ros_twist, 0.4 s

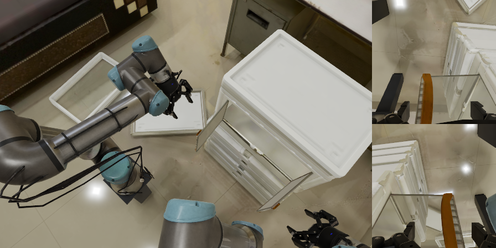R 287 -309 655, 13 58 -81, -98 20 -1, 83. L 337 255 679, 2 -56 -83, 100 1 2, 88. Camera -7 -60 1572, 31 27 -91, 66 -75 0

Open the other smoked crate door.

right_twist: {linear: {x: 0.000, y: -0.001, z: 0.001}, angular: {x: 0.00, y: 0.00, z: 0.00}}
right_gripper: {position: 0.088}
left_twist: {linear: {x: 0.000, y: 0.000, z: 0.000}, angular: {x: 0.00, y: 0.00, z: 0.00}}
left_gripper: {position: 0.088}
